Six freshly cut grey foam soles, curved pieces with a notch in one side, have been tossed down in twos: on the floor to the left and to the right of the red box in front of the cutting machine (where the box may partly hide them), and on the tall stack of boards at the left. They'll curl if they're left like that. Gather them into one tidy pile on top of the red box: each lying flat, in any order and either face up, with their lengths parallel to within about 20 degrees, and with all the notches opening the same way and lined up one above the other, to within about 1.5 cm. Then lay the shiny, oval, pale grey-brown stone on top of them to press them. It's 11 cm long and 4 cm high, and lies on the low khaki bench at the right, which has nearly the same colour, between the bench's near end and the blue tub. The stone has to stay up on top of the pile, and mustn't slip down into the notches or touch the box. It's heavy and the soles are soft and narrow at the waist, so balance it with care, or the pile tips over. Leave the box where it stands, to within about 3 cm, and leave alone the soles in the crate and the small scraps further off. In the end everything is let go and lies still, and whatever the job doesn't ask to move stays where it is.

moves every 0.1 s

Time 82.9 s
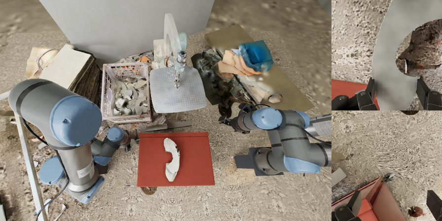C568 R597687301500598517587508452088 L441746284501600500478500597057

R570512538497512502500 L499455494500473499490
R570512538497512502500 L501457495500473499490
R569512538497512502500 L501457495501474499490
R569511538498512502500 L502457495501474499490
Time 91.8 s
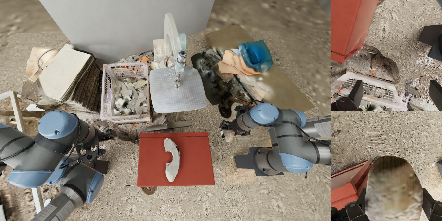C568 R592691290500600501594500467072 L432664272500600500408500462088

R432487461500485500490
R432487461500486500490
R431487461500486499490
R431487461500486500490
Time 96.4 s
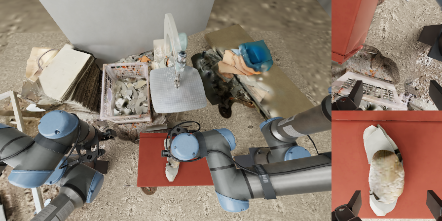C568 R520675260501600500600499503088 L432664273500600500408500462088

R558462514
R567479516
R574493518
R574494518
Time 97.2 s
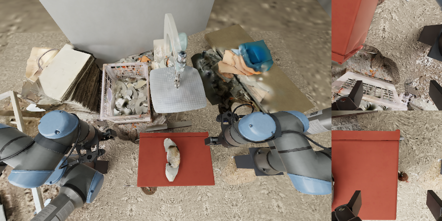C568 R570665272500600500600500503088 L432664273500600500408500462088

R569497516
R562497515
R547498512
R537498509
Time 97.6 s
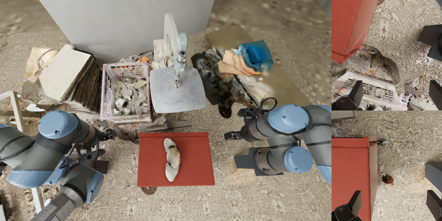C568 R589664277500600500600500503088 L432664273500600500408500462088

R519499505
R509500502
R500500500
hold
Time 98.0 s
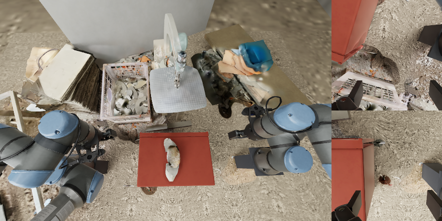C568 R594664278500600500600500503088 L432664273500600500408500462088

hold
hold
hold
hold
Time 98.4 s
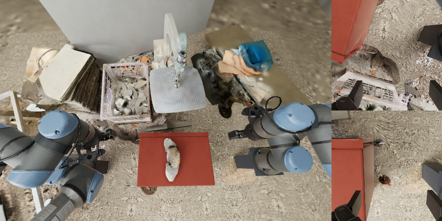C568 R594664278500600500600500503088 L432664273500600500408500462088

hold
hold
hold
hold
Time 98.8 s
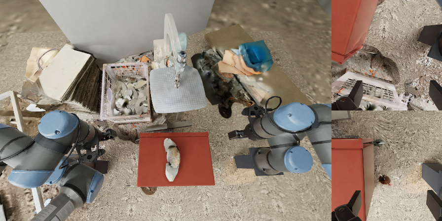C568 R594664278501600500600500503088 L432664273500600500408500462088

hold
hold
hold
hold
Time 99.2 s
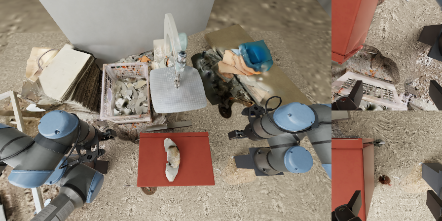C568 R594664278501600500600500503088 L432664273500600500408500462088

done
